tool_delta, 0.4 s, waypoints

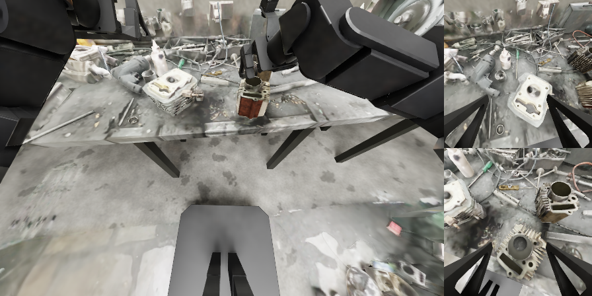R 100 199 376, -27 76 58, 92 2 40, 93. L -226 123 382, 9 65 75, 99 -1 -11, 99. Base. Camera 333, 0 87 50, 100 -1 0

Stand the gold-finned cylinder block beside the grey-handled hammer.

R491496495500500500501 L500500501499500500500 B500500500
